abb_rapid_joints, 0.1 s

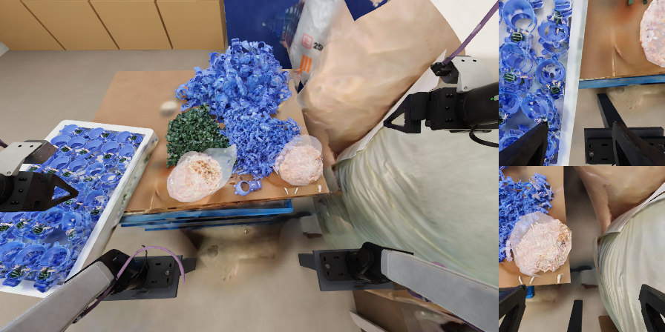R joints -13 74 91 -78 -7 -10, 278 -353 309, 50 1 -87, 0 -100 -2, 90. L joints 38 65 70 -83 9 39, 170 412 223, 26 1 -97, -3 -100 -2, 50. Camera 51 3 556, 47 -3 -88, -3 -100 1
T_ROB_R: MoveAbsJ [-12.6,74.3,91.5,-78.3,-6.9,-10.4], vmax, fine, tool0;
T_ROB_R: g_MoveTo 89.6;
T_ROB_L: MoveAbsJ [38.3,64.7,70.2,-83.2,8.6,39.4], vmax, fine, tool0;
T_ROB_L: g_MoveTo 50.1;

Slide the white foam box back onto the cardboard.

T_ROB_L: MoveAbsJ [46.9,63.2,64.6,-84.7,8.7,53.0], vmax, fine, tool0;
